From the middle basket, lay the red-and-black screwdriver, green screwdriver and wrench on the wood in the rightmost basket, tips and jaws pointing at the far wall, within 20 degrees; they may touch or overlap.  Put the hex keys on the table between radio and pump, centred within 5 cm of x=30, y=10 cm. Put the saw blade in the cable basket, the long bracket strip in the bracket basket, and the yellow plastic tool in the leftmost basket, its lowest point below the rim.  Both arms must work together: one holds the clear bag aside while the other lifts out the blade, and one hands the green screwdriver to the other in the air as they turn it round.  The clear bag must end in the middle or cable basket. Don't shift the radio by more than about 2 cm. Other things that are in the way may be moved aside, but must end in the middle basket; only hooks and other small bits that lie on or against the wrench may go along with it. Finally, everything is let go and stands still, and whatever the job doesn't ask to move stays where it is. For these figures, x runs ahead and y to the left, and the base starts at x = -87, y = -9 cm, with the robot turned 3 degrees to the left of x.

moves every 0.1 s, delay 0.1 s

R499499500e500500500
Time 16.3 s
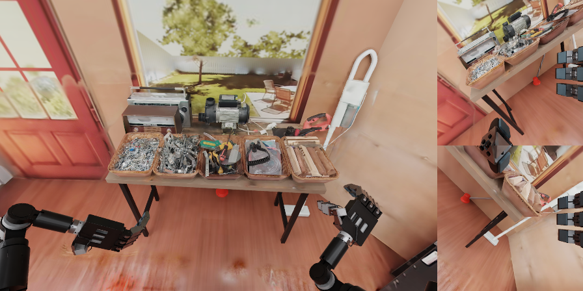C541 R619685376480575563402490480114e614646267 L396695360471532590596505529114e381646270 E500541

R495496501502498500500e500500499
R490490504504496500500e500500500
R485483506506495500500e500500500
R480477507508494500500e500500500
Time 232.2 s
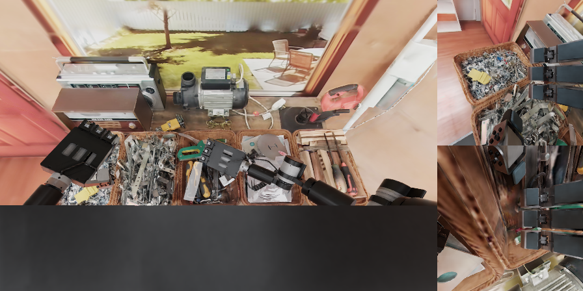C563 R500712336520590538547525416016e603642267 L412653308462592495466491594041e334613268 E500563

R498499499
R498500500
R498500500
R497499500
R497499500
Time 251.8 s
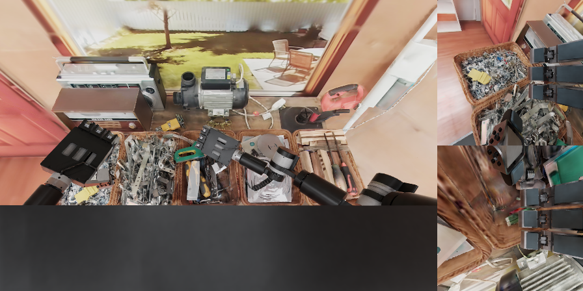C563 R497707348528588538541525412017e597641271 L412653308462592495466491594041e334613268 E500563

R496496500
R496496500
R496496499
R497498500
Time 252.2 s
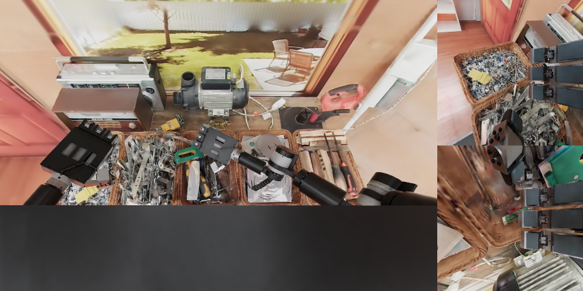C563 R496705348528588538541525412017e597641272 L412653308462592495466491594041e334613268 E500563

hold
hold
hold
hold
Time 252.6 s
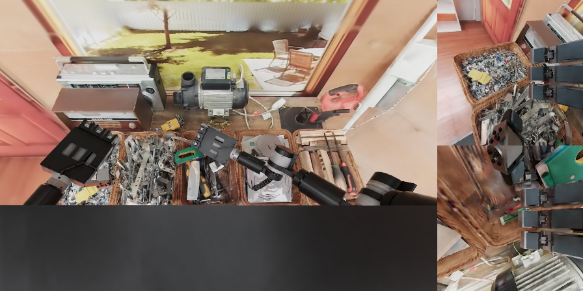C563 R495704348527588538541525412017e597641272 L412653308462592495466491594041e334613268 E500563

R498499499
R496497499
R496497500
R497498500
R498499500
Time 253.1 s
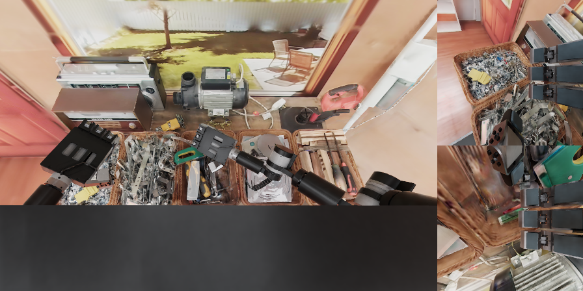C563 R494704348528588538541525412017e596641272 L412653308462592495466491594041e334613268 E500563

R498499500
R498499500
R499499499
R498499499
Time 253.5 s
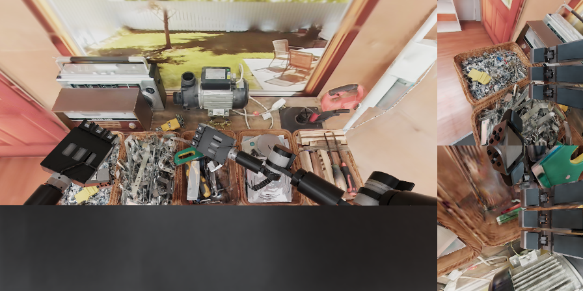C563 R493703348528588538541525412017e596640272 L412653308462592495466491594041e334613268 E500563

R498499500
R498499500
R498499500
R497499499
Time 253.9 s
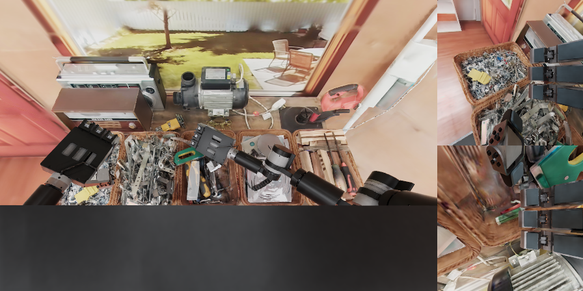C563 R493703348528588538541525412017e595640272 L412653308462592495466491594041e334613268 E500563

hold
hold
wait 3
R498498500
R497496500
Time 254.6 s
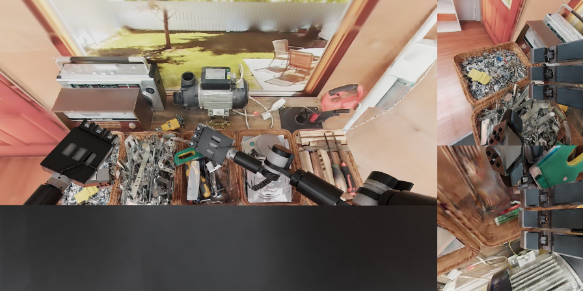C563 R492703348528588538541525412017e595640272 L412653308462592495466491594041e334613268 E500563

R496495500
R495495500
R496497500
R496497500
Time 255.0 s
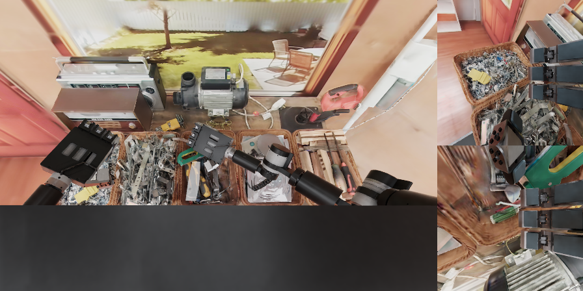C563 R490701347527588538541525412016e594640273 L412653308462592495466491594041e334613268 E500563

R497498500
hold
hold
hold
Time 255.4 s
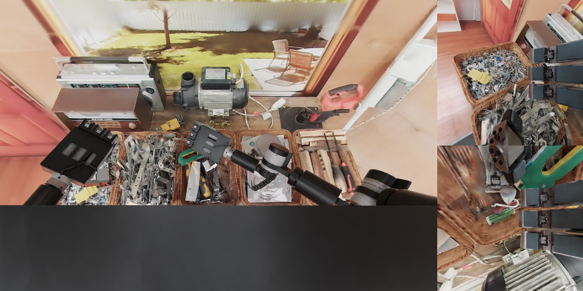C563 R489700347527588538541526412016e594640273 L412653308462592495466491594041e334613268 E500563

hold
R501500500
hold
R502500500
R503500501
R503501501
R503501500500500499500
R502501501
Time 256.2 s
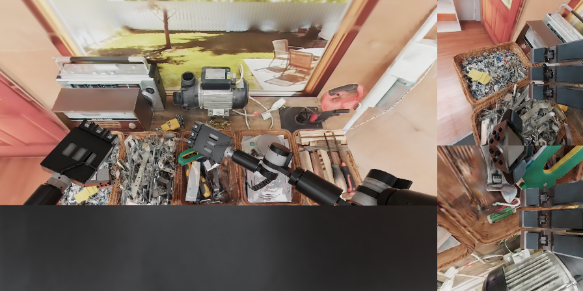C563 R490700348527588538541526412016e595640273 L412653308462592495466491594041e334613268 E500563

R502501501
R503500501
R503500501500501499500
R503501501
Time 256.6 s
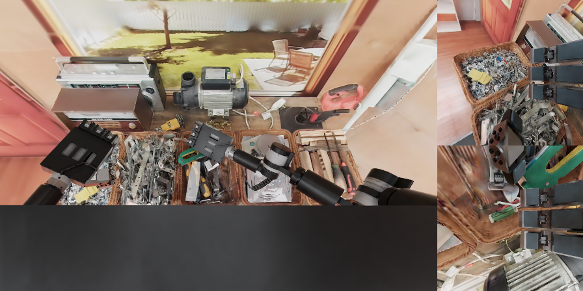C563 R491700348528588538541525412016e596640274 L412653308462592495466491594041e334613268 E500563

R502501500
R502501500
R503500501
R503500501500500499500
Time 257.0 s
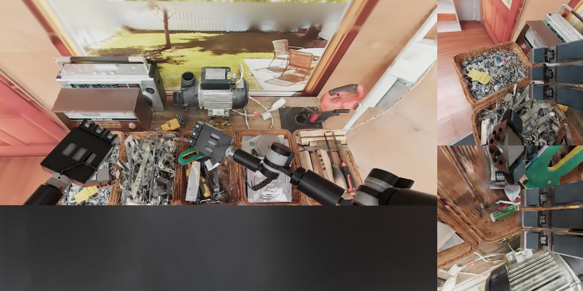C563 R492700348529588538540525412016e596640274 L412653308462592495466491594041e334613268 E500563

R502501500
R502501500
R503501501
R503501501
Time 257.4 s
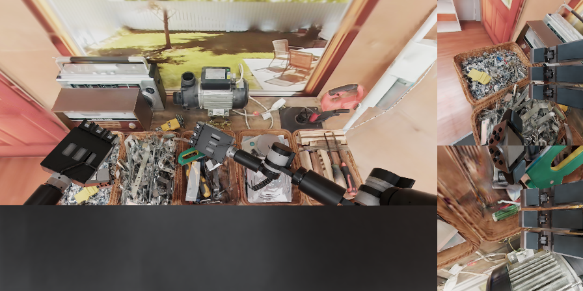C563 R493700348530588538541525412016e597640274 L412653308462592495466491594041e334613268 E500563

R503500501500500499500
R503501500
R503501501
R502501501
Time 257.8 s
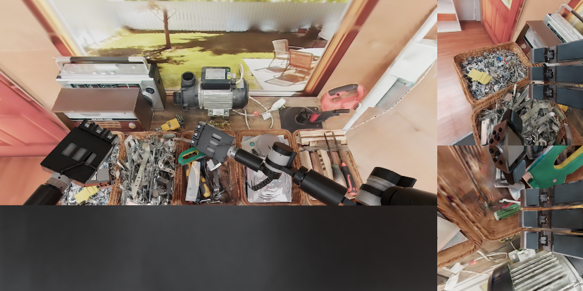C563 R494701348530587538541524412016e598640275 L412653308462592495466491594041e334613268 E500563

R502500501500500499500
R503500500
R503501501
R502501501
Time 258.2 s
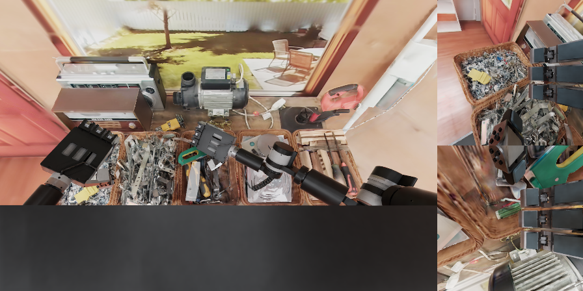C563 R495701349531587538541524412016e599640275 L412653308462592495466491594041e334613268 E500563

R502501501500501499500
R503501501
R503501500
R502501500
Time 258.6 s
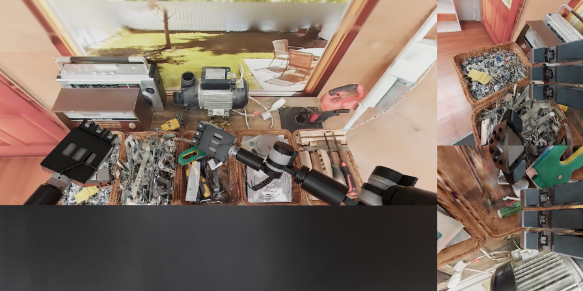C563 R496701349532587538540524412016e600640275 L412653308462592495466491594041e334613268 E500563

R502501500500500499500
R502501500
R503501501
R503501501
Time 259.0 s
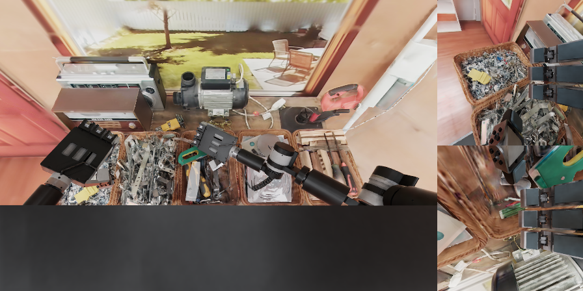C563 R497702349533586538541523412016e600640275 L412653308462592495466491594041e334613268 E500563

R502501501501500499500
R502501501
R502501501
R503501500
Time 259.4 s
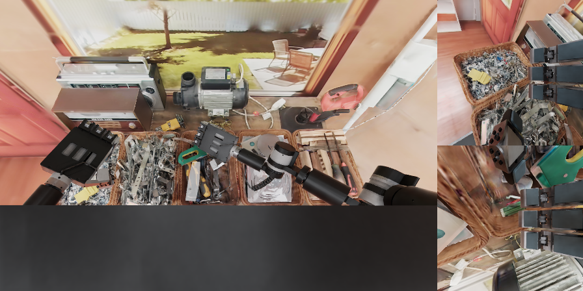C563 R497702349533586539541524412016e601640275 L412653308462592495466491594041e334613268 E500563

R503501500
R502501501500500499500
R502501501
R503501501
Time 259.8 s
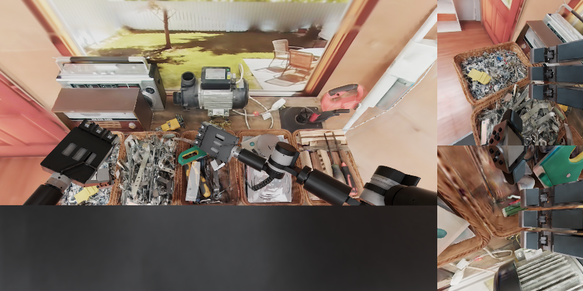C563 R498702349534586539541524412016e602640275 L412653308462592495466491594041e334613268 E500563

R503501501
R502501501500501499500
R502501500
R503501501
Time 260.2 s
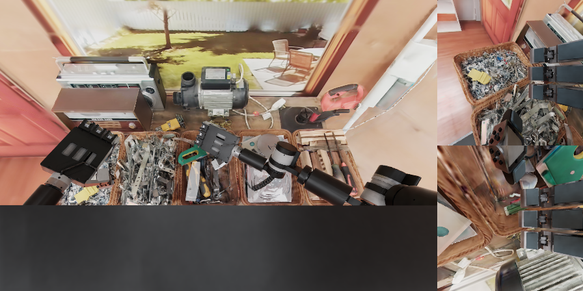C563 R499702350535585538541523412016e602640276 L412653308462592495466491594041e334613268 E500563

R503501500
R502501500
hold
R501501500500500499500
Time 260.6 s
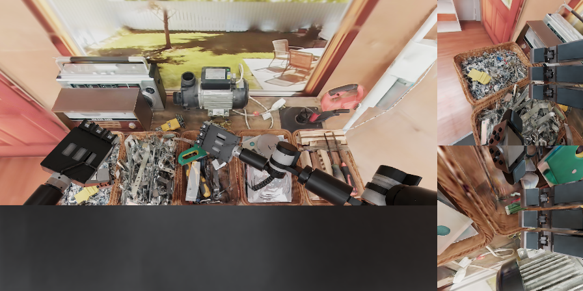C563 R500702350535585539541523412016e603640276 L412653308462592495466491594041e334613268 E500563

R502501501
R503502501
R503501501
R502501500
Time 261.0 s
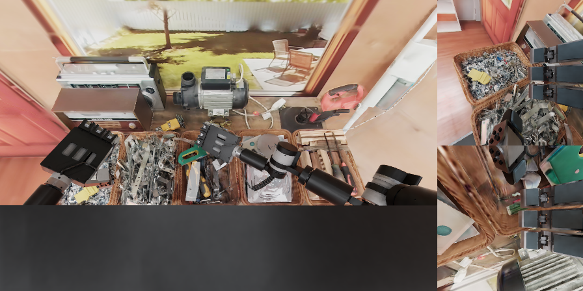C563 R501703350536585539541523412016e603640276 L412653308462592495466491594041e334613268 E500563

R502502501500500499500
R502502501
R502502500
R502501500
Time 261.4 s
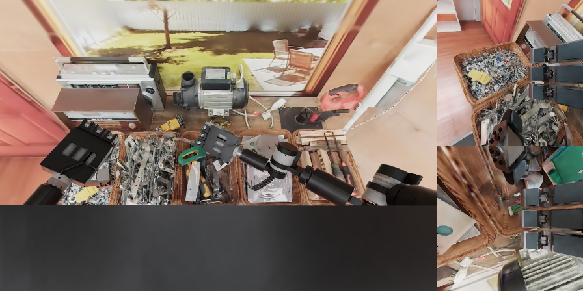C563 R501704350536585539541523412016e604640276 L412653308462592495466491594041e334613268 E500563

R502501500
R503501501500500499500
R502501501
R502502500
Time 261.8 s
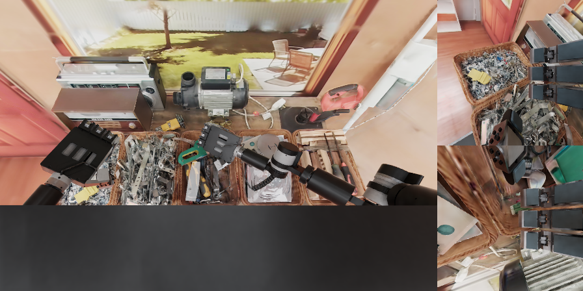C563 R502704350537585539541522412016e604640276 L412653308462592495466491594041e334613268 E500563

R502502500
R502501500500501499500
R502501500
R502502501
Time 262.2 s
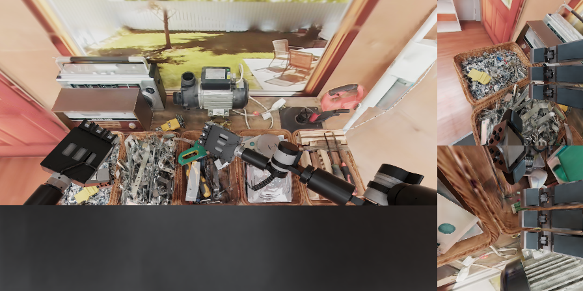C563 R503704351538584538541522411016e604640276 L412653308462592495466491594041e334613268 E500563

R502502501
R502501501
R503501500
R503502500500500499500
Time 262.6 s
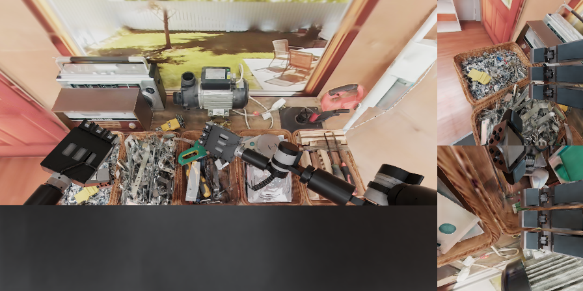C563 R504705351538584538541522411016e604640276 L412653308462592495466491594041e334613268 E500563

R502502500
R501501500
R501502500
R501502500
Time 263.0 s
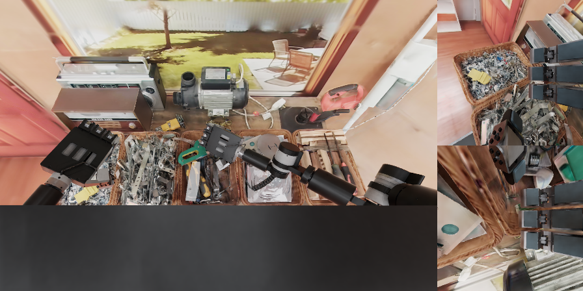C563 R504706351538584538541522411016e605640276 L412653308462592495466491594041e334613268 E500563

R501502500
R501503500
R501503500
R501502500
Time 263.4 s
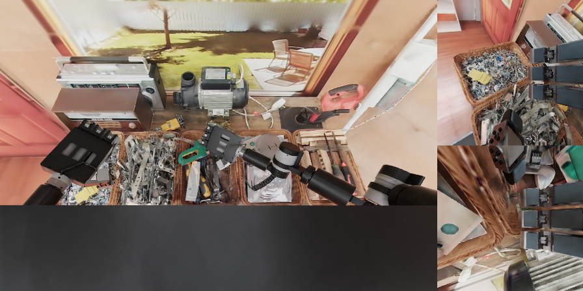C563 R505706351538584538541522411016e605640276 L412653308462592495466491594041e334613268 E500563

R501502500
R501502500
R500502500
R500503500
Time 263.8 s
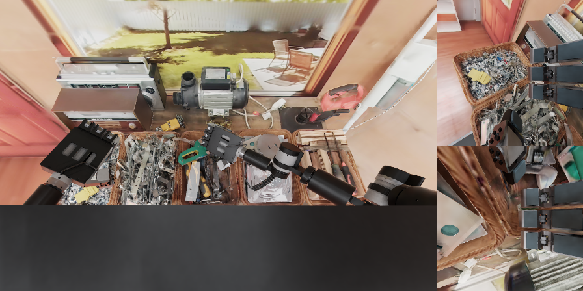C563 R505707351538584538541522411016e604640275 L412653308462592495466491594041e334613268 E500563

hold
R500502499
R500502500
R500502500
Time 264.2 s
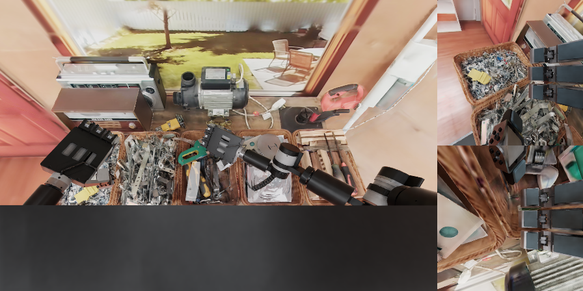C563 R505708351538584538541522411016e603641275 L412653308462592495466491594041e334613268 E500563

R500502500
R500502500
R500502500
R500502500
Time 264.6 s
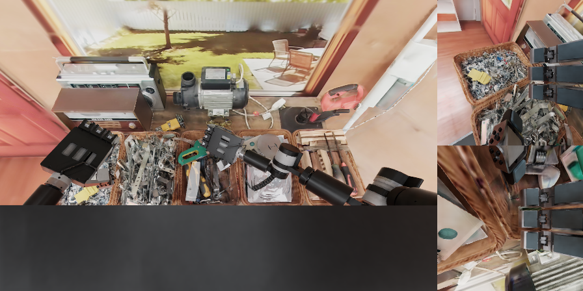C563 R505709351538584538541522411016e603641274 L412653308462592495466491594041e334613268 E500563

R500502500
hold
R500502500
R500503500
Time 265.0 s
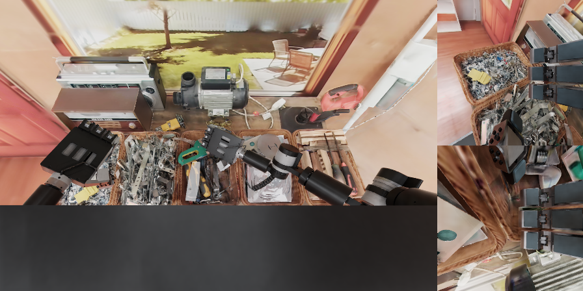C563 R505710351538584538541522411016e602641274 L412653308462592495466491594041e334613268 E500563

R500502499
R500502499
R500502500
R500502500
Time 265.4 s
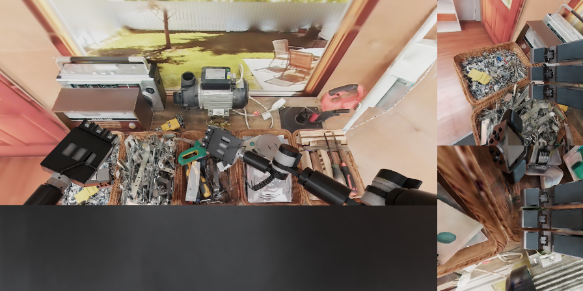C563 R505711351538584538541522411016e601641274 L412653308462592495466491594041e334613268 E500563

hold
R500502500
R500502500
R500502500
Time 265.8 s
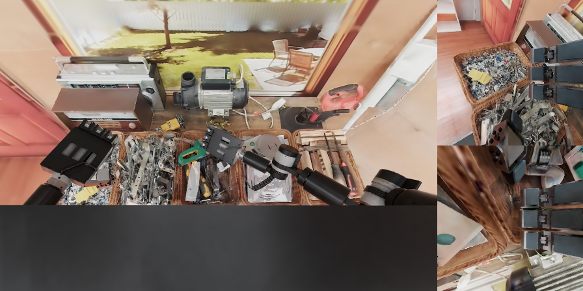C563 R505711351538584538541522411016e601641273 L412653308462592495466491594041e334613268 E500563

R500500500
R500500500
hold
hold
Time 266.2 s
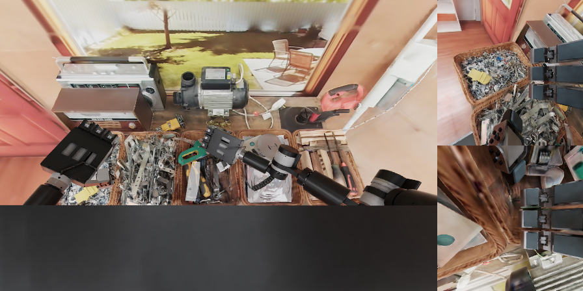C563 R505711351538584538541522411016e600641273 L412653308462592495466491594041e334613268 E500563

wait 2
R499500500
R498500500
R498500500500500501500
R498500499
R498500499499500501500
R498500499
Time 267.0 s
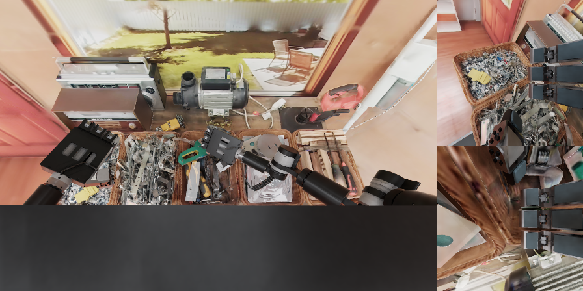C563 R505711351538584539541522411016e600641273 L412653308462592495466491594041e334613268 E500563

R497499500500499501500
R498500500
R498500500499500501500
R498500499
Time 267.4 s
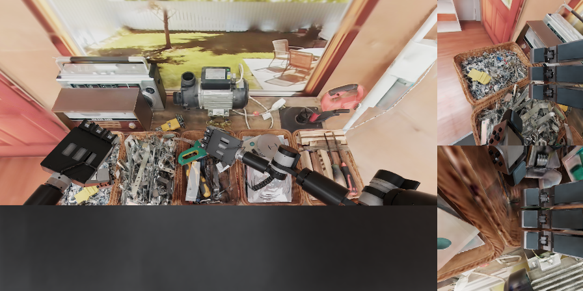C563 R504712351537585538541522412016e599641273 L412653308462592495466491594041e334613268 E500563

R497499499
R498499500
hold
hold
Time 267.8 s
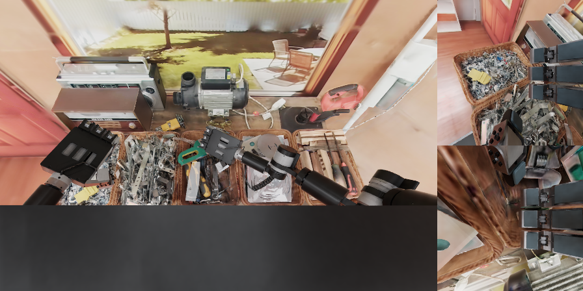C563 R504712351537585538541522411016e599641273 L412653308462592495466491594041e334613268 E500563

hold
R499500500
R498500500
R497500500
R497500500
R497500500
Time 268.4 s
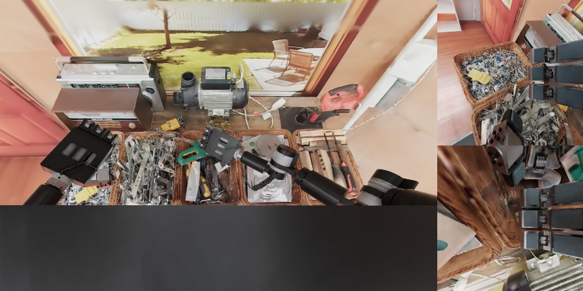C563 R503712351537585538541522411016e598640273 L412653308462592495466491594041e334613268 E500563

R498500500
hold
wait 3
R499498500
R498497501
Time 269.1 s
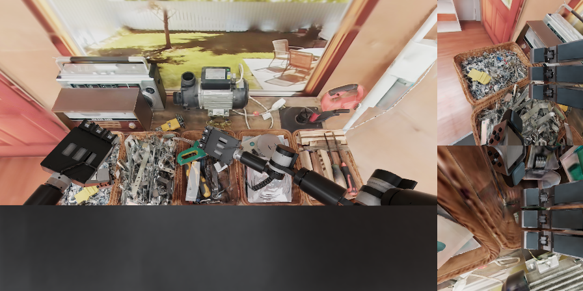C563 R502712351537585537541521411016e598640273 L412653308462592495466491594041e334613268 E500563

R497496501500499502500
R497495501500499503500
R497495500500499504500
R497495500499499504500
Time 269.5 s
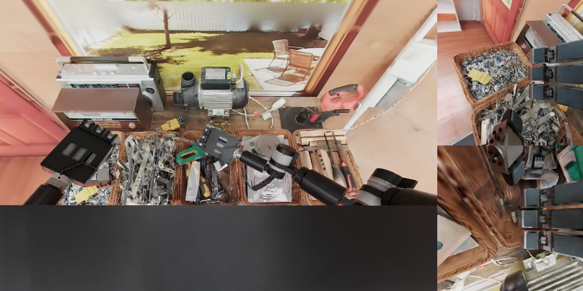C563 R501710351534586537541522412017e598640274 L412653308462592495466491594041e334613268 E500563

R498496500499499504500
R498496500500499504500
R498496501500499504500
R498496500500499504500
